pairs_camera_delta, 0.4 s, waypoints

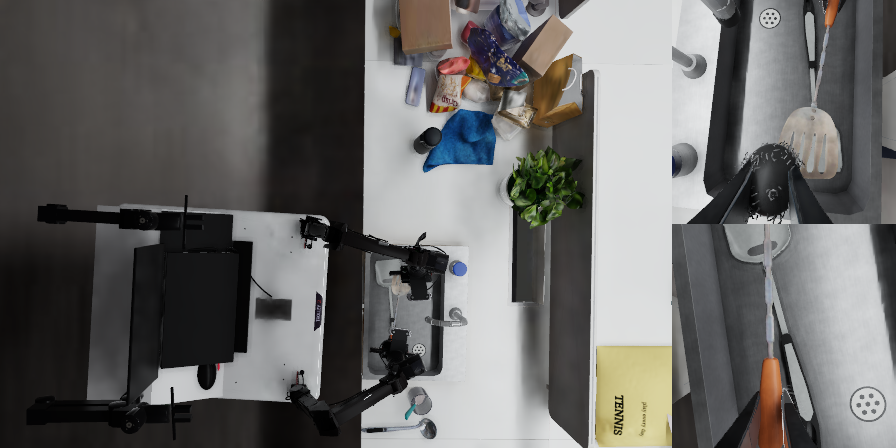R 196 401 1889, -2 -44 90, 98 15 10, 17. L 262 191 1804, 6 51 86, -100 5 4, 26. Camera 2000, 1 1 -100

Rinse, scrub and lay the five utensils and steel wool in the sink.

R: position x=+4 y=+0 z=+2 rotation rx=-0.5 ry=+0.8 rz=+0.1 grip=-17 | L: position x=-26 y=+4 z=+0 rotation rx=+3.0 ry=-2.9 rz=+8.5 grip=-26
